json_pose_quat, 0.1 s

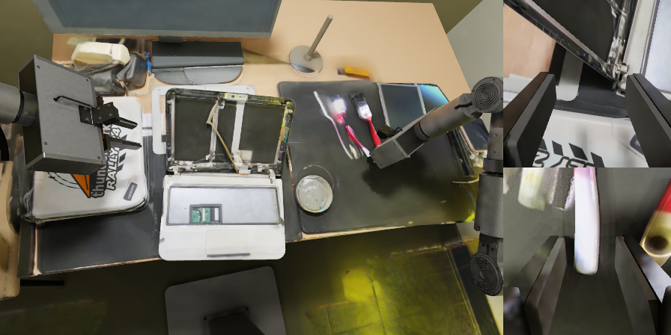R 488 -385 30, 4 3 -100, 43 -91 -1, 24. L 544 178 157, 6 -64 -77, -100 -10 0, 34. Camera 305 91 652, 29 -22 -93, -18 -97 17
{"right": {"position": [0.488, -0.385, 0.030], "rotation": [0.008, -0.976, -0.218, -0.023], "gripper": 0.024}, "left": {"position": [0.544, 0.178, 0.157], "rotation": [0.229, 0.696, -0.632, 0.253], "gripper": 0.034}}

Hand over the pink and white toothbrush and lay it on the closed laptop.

{"right": {"position": [0.488, -0.384, 0.027], "rotation": [0.009, -0.977, -0.214, -0.019]}, "left": {"position": [0.545, 0.185, 0.153], "rotation": [0.228, 0.699, -0.629, 0.253], "gripper": 0.032}}
